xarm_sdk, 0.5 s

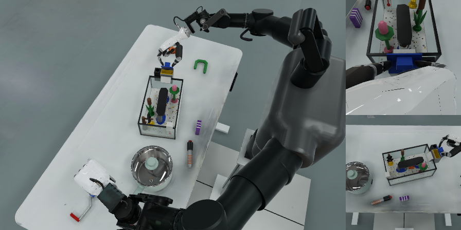R 486 -165 155, -20 73 -65, 96 27 0, 37, tips -30 96 192, -31 165 205, -32 117 142, -51 122 141, -69 129 139. L 473 389 201, 26 -34 -90, 92 -19 34, 46, tips 11 91 200, 12 166 210, 20 115 147, 38 118 146, 56 125 146. Camera 148 525 1002, 21 -46 -86, -91 -41 0
right.set_servo_cartesian([486.1, -164.5, 154.9, 180.0, -49.6, 105.6])
right.set_gripper_position(305)
right.move_thumb(-29.6, 95.6, 192.0)
right.move_index(-30.8, 165.4, 205.4)
right.move_middle(-32.4, 117.3, 141.5)
right.move_ring(-51.4, 122.2, 141.1)
right.move_little(-69.1, 129.3, 139.0)
left.set_servo_cartesian([473.4, 389.2, 200.5, 159.3, 15.5, 72.5])
left.set_gripper_position(380)
left.move_thumb(11.4, 91.0, 199.8)
left.move_index(11.7, 166.0, 210.4)
left.move_middle(20.1, 115.4, 146.9)
left.move_ring(38.4, 117.9, 146.2)
left.move_little(56.4, 125.1, 146.2)

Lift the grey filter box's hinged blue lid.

right.set_servo_cartesian([487.9, -166.2, 156.9, 179.2, -30.0, 105.7])
right.set_gripper_position(362)
right.move_thumb(-29.7, 96.4, 192.0)
right.move_index(-30.8, 164.5, 205.2)
left.set_servo_cartesian([473.3, 389.1, 200.4, 159.4, 15.5, 72.5])
left.set_gripper_position(401)
left.move_thumb(11.4, 91.3, 199.8)
left.move_index(11.7, 165.8, 210.4)
